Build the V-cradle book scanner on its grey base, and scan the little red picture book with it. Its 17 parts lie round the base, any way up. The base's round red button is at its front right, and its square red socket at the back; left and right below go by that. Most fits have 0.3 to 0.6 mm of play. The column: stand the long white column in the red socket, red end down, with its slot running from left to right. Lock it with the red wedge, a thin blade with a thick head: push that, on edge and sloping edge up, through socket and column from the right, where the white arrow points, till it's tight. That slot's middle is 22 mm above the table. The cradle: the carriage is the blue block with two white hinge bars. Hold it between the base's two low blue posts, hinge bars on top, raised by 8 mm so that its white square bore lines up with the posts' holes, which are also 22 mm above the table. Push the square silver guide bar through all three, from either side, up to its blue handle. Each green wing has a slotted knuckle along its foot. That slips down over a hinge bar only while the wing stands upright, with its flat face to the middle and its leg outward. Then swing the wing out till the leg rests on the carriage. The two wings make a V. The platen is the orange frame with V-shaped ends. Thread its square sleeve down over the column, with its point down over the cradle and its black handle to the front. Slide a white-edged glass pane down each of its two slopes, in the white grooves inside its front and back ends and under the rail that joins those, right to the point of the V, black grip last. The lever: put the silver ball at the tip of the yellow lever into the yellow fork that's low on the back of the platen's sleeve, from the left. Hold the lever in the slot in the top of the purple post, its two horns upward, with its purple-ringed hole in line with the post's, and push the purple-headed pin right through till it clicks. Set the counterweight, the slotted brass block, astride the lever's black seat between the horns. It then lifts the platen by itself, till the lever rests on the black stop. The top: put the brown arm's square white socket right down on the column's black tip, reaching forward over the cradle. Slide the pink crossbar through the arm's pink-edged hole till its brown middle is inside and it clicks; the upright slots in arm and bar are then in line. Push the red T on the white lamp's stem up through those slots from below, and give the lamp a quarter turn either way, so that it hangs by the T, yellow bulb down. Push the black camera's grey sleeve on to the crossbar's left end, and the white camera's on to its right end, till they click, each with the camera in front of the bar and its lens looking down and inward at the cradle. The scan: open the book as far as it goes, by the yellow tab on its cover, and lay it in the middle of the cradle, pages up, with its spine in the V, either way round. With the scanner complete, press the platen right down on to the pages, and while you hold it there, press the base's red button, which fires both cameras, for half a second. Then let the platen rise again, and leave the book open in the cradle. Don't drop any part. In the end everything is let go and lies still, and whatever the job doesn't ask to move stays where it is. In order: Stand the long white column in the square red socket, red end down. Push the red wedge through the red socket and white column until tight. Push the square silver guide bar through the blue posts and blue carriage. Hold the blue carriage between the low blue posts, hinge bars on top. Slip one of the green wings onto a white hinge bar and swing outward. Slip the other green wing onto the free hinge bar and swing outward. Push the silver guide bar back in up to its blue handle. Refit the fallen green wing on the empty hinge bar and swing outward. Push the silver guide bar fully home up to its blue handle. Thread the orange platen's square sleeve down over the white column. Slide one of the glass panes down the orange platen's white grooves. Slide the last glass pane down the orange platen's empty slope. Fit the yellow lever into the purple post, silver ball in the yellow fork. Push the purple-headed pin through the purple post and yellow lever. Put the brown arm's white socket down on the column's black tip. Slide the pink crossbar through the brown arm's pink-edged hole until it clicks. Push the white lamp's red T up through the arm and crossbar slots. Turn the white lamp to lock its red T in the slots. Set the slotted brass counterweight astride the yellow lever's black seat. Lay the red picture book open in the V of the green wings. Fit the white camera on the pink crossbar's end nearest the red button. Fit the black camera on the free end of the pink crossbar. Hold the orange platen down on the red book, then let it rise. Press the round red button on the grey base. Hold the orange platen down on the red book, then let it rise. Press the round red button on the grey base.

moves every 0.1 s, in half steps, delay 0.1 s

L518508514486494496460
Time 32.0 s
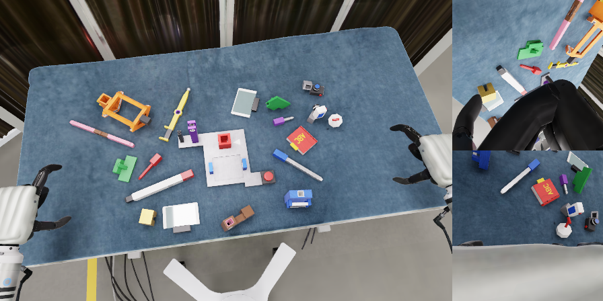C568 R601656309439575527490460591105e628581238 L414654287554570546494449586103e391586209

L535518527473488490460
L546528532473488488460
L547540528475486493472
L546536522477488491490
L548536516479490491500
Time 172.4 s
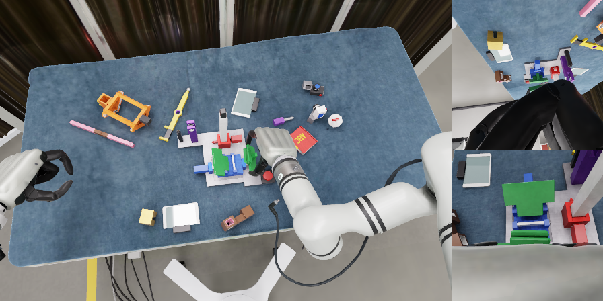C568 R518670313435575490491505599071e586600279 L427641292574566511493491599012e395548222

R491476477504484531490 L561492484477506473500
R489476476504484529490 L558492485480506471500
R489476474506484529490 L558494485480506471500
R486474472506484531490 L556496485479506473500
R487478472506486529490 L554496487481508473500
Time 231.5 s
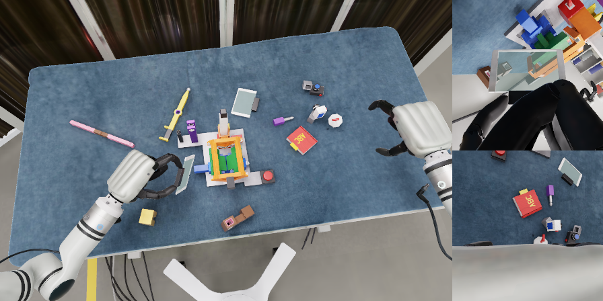C568 R587645321449582524479461590086e625571249 L474659299590543498526448581043e405603239

L499492520477492473490
L499492520477492473490
L499492520477492473490
L499492520477492475490
L502494518477492475490
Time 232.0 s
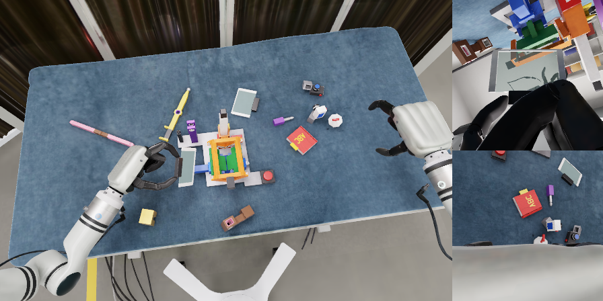C568 R587645321449582524479461590086e625571249 L474657303598519498509461592043e406604239

L502494518477492473490
L502496518477492473490
L506496515477492473490
L506498515475490473490
L506500513475490473490
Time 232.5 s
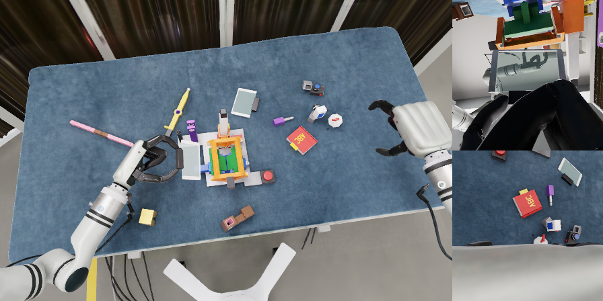C568 R587645321449582524479461590086e625571249 L474656307600494504495482598043e407604240

L509502509475492473490
L509506505488496486490
L512510504
L512508504
L512508502
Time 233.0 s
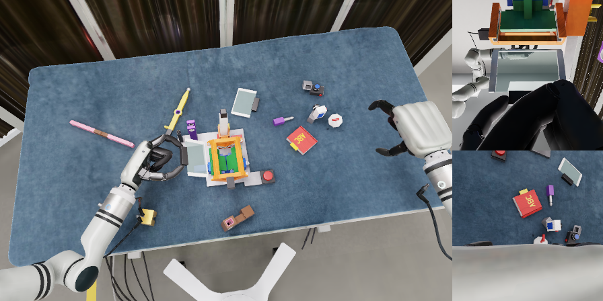C568 R587645321449582524479461590086e625571249 L477657309597478512488499599043e408606240

L506504501
hold
hold
hold
L498502502
L498504502502498500490
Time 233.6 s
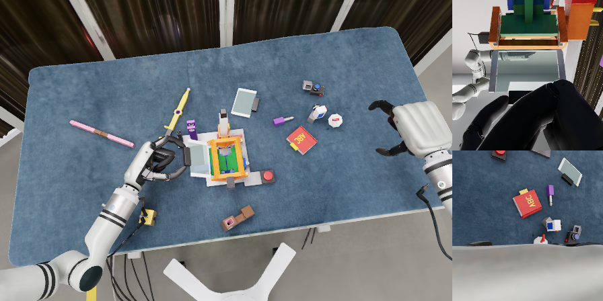C568 R587645321449582524479461590086e625571249 L478658309597478512488499599043e409607240

L504506501
L510508499
L512508502
L508504501
L506504501
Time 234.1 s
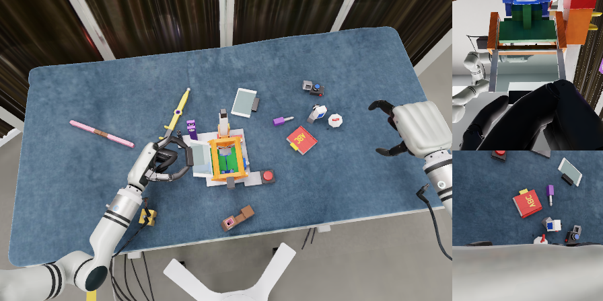C568 R587645321449582524479461590086e625571249 L480660309597478512487498599043e411609240

L506506501
L510508499
L512508502
L510508501
L510508501
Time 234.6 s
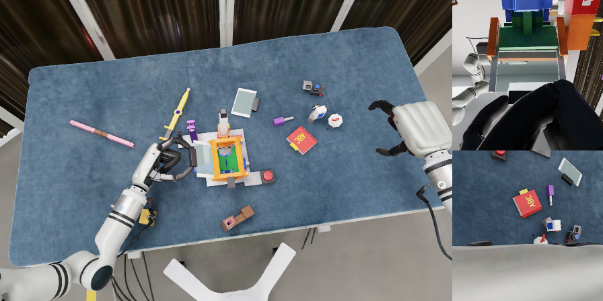C568 R587645321449582524479461590086e625571249 L482662310597478512487498599043e412611240

L512508502
L510508501
L510508501
L512508502
L510506501
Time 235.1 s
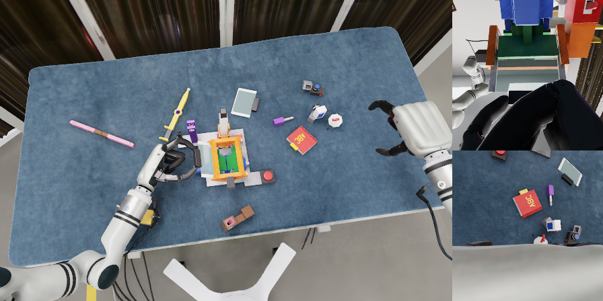C568 R587645321449582524479461590086e625571249 L484664310597478512487498599043e415613240

L510508501
L510508501
L510508501
L510508501
L512508502
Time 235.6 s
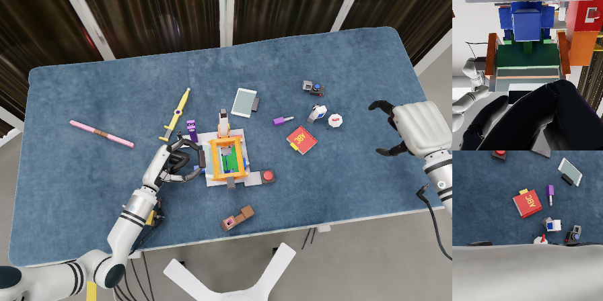C568 R587645321449582524479461590086e625571249 L486666310597479512487498599043e417615240

L512508502
L510506501
L508506501
L506506501
L506504501
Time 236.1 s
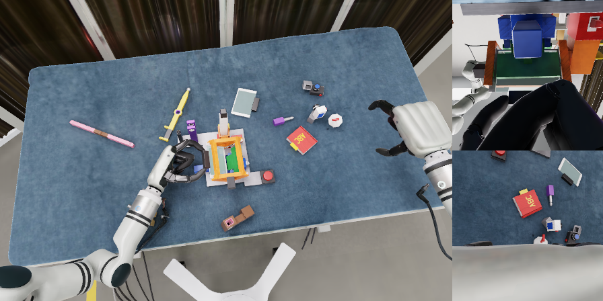C568 R587645321449582524479461590086e625571249 L489668311597479512487498599043e419617240

L504502501
hold
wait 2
L500500500498500500526
L500500500498500500526
L500500498500502500520
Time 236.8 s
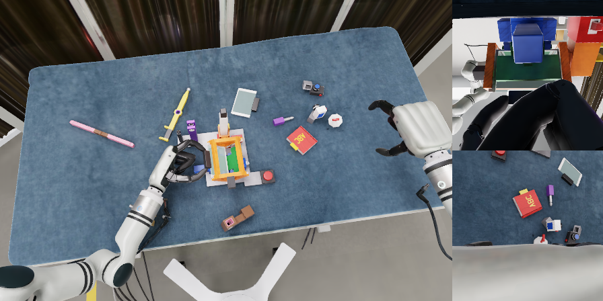C568 R587645321449582524479461590086e625571249 L489668311597478513487498599048e420617240

L500500500500500500506
hold
hold
hold
L484504496
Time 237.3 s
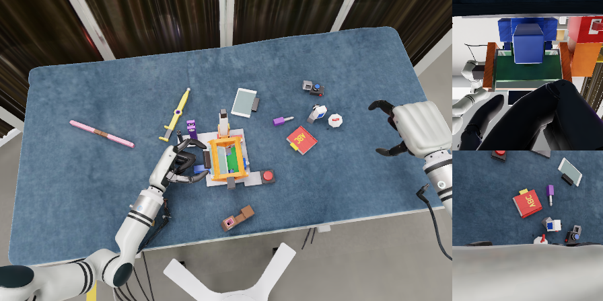C568 R587645321449582524479461590086e625571249 L489668311597478512487498599056e420617240

L472506494500500502500
L474508497
L480504497
L482504496
L482504498
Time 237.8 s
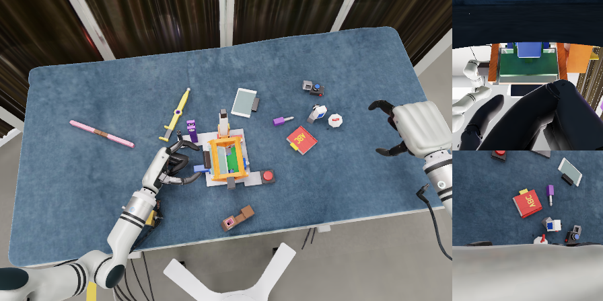C568 R587645321449582524479461590086e625571249 L484669310597479513487499599056e418617239

L484504498
L484504498
L484504498
L486504498
L492504497
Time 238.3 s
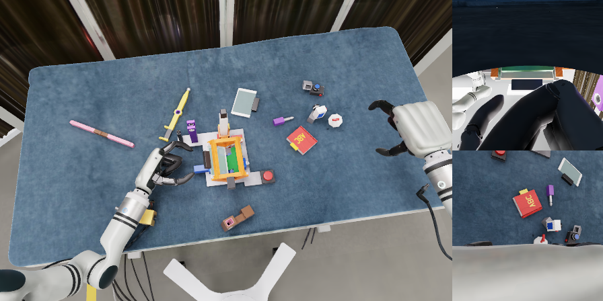C568 R587645321449582524479461590086e625571249 L480670310597479513487499599056e417616239

L496502498
hold
hold
R486508518500504502472 L480498497502500514500
R471516537499510504472 L458496495506498529500
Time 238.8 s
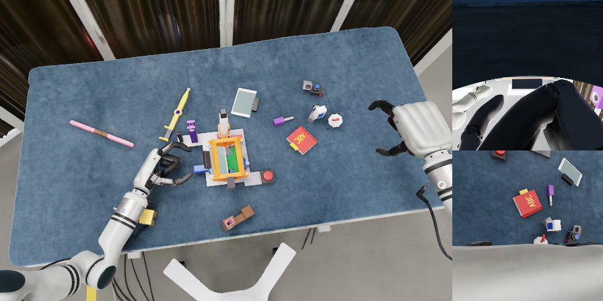C568 R587646321449583525480461590081e624572250 L479670309597481512487498599056e416616239

R450524544499510508490 L448490499506494531500
R444528545499510510500 L454488498503494527500
R449526538497508510500 L464486499503496521500
R449524538497508510500 L460486499503496521500
R446528539495512509500 L458484495503496523500
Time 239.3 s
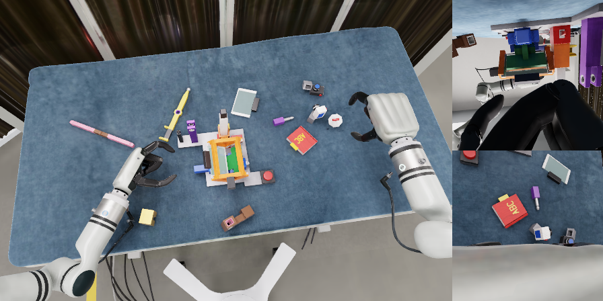C568 R577652332448581528491462592062e620583258 L469668308599506514486489598056e407606237

R445528537495512509500 L458484497503496523500
R443528537494512511500 L458484497503494523500
R443530539494514511500 L454482494503494525500
R443528535495512509500 L454482494503494523500
R443528533493512511500 L452482494505496523500
